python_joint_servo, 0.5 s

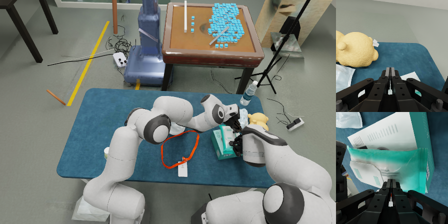R joints 16 -24 -37 -168 61 159 -31, 375 -319 152, 49 39 -78, -87 13 -48, 1. L joints -12 46 -42 -95 -40 151 41, 458 -379 169, -21 -77 -61, -98 12 18, 1. Camera -129 28 1169, 56 4 -83, 8 -100 1
right.servo_j([0.280, -0.424, -0.647, -2.937, 1.068, 2.774, -0.542])
right.gripper.move(0.001)
left.servo_j([-0.211, 0.807, -0.738, -1.657, -0.695, 2.635, 0.717])
left.gripper.move(0.001)

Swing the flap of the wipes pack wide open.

right.servo_j([0.289, -0.367, -0.642, -2.928, 1.051, 2.769, -0.527])
right.gripper.move(0.000)
left.servo_j([-0.171, 0.572, -0.669, -1.873, -0.643, 2.607, 0.604])
left.gripper.move(0.000)
